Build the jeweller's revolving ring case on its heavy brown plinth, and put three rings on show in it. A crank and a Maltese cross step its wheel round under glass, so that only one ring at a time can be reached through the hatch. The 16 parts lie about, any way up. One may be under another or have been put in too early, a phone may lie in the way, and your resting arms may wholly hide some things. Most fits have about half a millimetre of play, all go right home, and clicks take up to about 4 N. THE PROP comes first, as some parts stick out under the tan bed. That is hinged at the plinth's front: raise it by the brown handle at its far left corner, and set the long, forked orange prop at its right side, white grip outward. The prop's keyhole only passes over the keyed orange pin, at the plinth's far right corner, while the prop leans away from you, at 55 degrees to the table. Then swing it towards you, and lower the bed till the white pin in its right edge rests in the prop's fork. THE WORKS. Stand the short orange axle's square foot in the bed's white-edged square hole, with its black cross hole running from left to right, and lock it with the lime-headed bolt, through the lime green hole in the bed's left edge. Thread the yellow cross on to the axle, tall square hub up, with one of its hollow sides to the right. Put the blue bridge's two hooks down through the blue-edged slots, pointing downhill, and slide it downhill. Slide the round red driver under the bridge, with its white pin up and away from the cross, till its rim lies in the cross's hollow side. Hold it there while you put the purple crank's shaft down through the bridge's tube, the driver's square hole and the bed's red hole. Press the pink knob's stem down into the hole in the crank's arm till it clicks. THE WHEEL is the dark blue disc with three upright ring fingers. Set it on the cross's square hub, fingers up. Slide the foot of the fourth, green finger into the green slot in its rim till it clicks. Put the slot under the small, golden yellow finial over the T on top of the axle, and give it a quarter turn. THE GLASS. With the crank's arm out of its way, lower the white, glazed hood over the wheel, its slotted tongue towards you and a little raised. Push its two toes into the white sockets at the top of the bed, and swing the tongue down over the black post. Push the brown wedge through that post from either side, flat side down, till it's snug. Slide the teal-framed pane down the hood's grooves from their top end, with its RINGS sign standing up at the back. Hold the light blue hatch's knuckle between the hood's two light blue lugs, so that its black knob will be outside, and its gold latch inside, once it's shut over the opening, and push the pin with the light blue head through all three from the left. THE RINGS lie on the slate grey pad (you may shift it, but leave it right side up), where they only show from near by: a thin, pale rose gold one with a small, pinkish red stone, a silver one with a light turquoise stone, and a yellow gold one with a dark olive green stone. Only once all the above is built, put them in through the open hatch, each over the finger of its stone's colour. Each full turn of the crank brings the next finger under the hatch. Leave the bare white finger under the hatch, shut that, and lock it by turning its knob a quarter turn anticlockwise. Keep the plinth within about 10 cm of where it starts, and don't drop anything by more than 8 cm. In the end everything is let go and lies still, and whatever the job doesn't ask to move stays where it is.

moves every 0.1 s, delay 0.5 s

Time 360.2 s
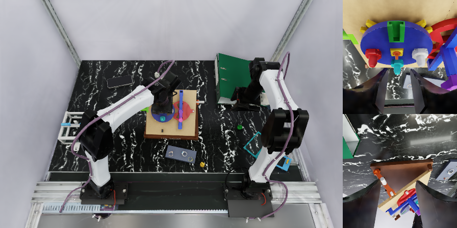C559 R570704380491600500485498401056 L492704376505591542600496496036

R531529490500506482500 L484482499497495476500
R527523493501505484500 L481489500498495473500
R524519495501504486500 L482494503500495471500
R519509499502503489500 L484499503502496470500
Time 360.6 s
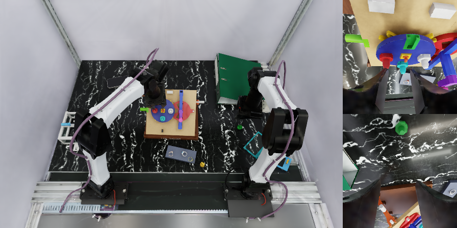C559 R578715375505600494478496403056 L486699381513592537599484505036

R515503500502503491500 L488500502505497470500
R512500499501502493500 L496493502507499475500
R510499497500502494500 L500491502509501479500
R509499496500501495500 L503488502510502482500
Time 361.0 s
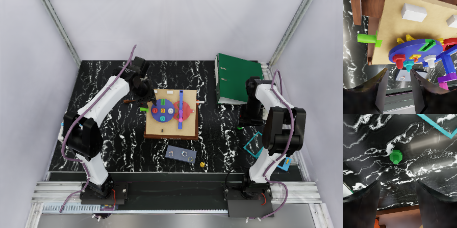C559 R583726372517598491474495404056 L477699383526591533593467516036

R509499496500501495500 L501490500509502484500
R508499496500501496500 L499491499508501486500
R506498498500501497500 L501489500508501488500
R503497499 L502488499507502490500
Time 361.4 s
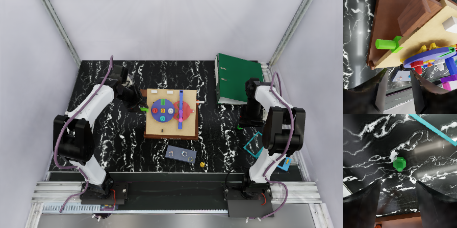C559 R585727372520598492472498404056 L468706383542584533582449525036

R501498500 L503487499507502491500
L502488498507502491500
L501491497506502491500
L501489496506502492500
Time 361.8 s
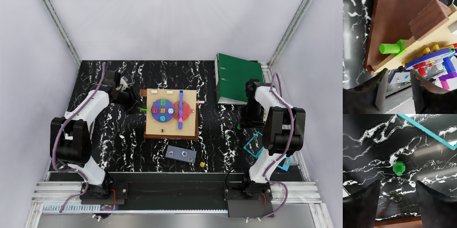C559 R587728372524597492471499404056 L466708383551578537575439525036

L503486498506502494500
L505484498505502495500
L506483498505503496500
L506484497505502496500
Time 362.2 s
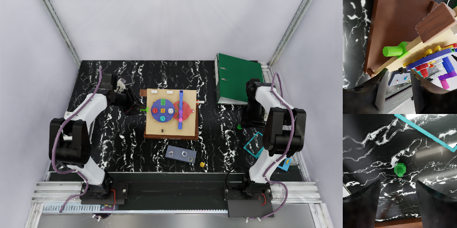C559 R588727372525596492471500404056 L464710383555574539571434524036

L505485497504502497500
L505487497504502497500
L504492498502502498500
L503498498
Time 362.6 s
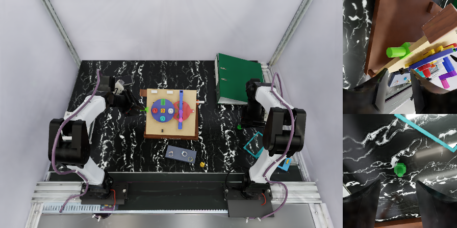C559 R588727372525596492471500404056 L464711384557572540569432524036

L502502499
L501502499
L500503499
L500503499
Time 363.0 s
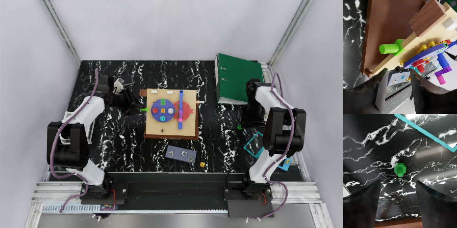C559 R588727372525596492471500404056 L464707383559569542568429520036

L500503499
L500503499
L500502499
L500502500
L500502500
L499502500
R497508500 L499502500
R496515500 L499502500
R496516500 L500502500
R496521500 L500502500
R495522501
R496520501
R496520501
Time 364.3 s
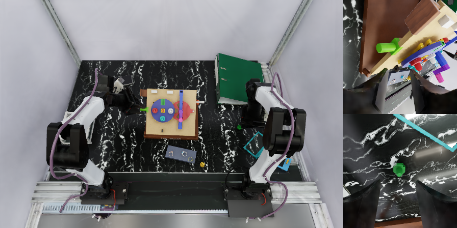C559 R588727371525597492471499404056 L465706383560568542567428519036

R496519501
R496518501
R496519500
R496519500
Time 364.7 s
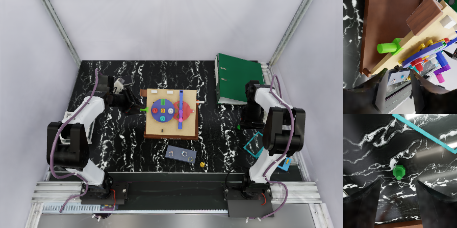C559 R588730371525597492470500404056 L465707383560568542567429519036

R496517500
R496517500
R496516499
R495514499
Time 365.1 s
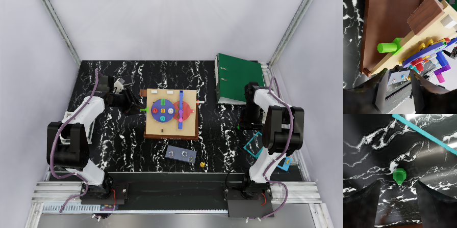C559 R588733371525597492470500405056 L465707383560568541567429519036

R495513498
R496511499
R496511498
R496511498
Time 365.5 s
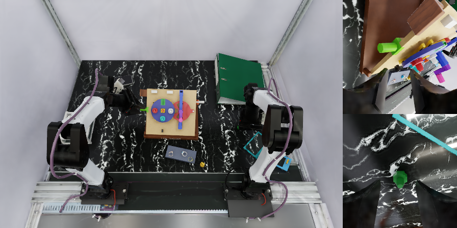C559 R588735372525597492470500405056 L465707383560568541567429519036

R496511498
R497509498
R498505499
hold
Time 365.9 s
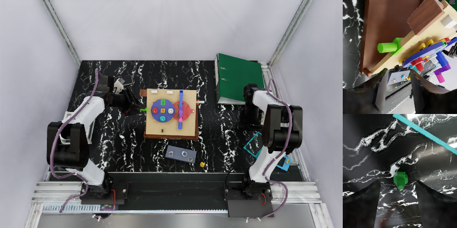C559 R588736372525597493470501405056 L465707383560568541567429519036

hold
hold
hold
hold
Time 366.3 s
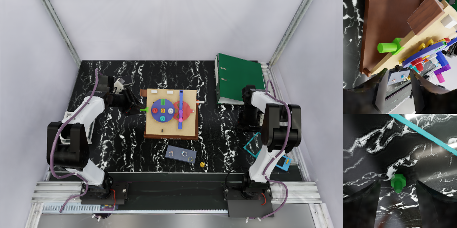C559 R587738371525597491470499405056 L465707383560568541567429519036

R500499499500500499460
R500499499500500499460
R500499499500500499460
R501499500500500500478
R501499500500500500478
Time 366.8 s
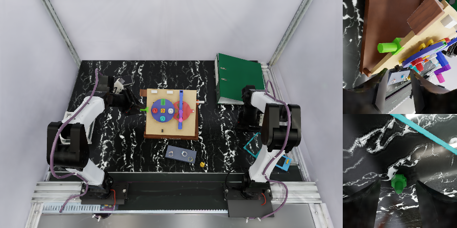C559 R587739372525597492470500405056 L465707383560568541567429519036

R501499500500500500478
R501494500
R501490500
R501477500
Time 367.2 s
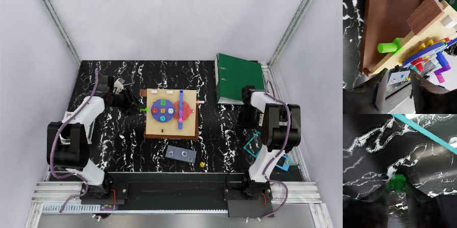C559 R586739372525597492470500405023 L465707383560568541568429519036

R501465500
R501466502
R501472502
R501484499
R501491497
R501492500
R501492501
